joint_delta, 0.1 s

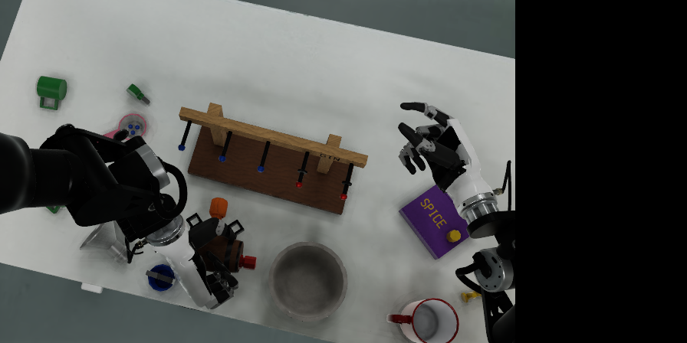R joints 42 -24 28 51 -7 14 8, 530 -124 188, 34 73 59, 87 -1 -49, 38, tips -57 128 164, -65 187 181, -59 123 127, -78 125 114, -99 131 105. L joints -97 14 44 -85 -132 40 27, 282 70 77, 46 -49 -74, -87 -10 -48, 52, tips 5 108 197, 4 192 200, 20 129 150, 41 136 144, 62 141 138. Camera 199 -2 1002, 23 7 -97, 28 -96 0

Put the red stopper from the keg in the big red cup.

R438391470660404454582499 L475539510427475427496453i500500500
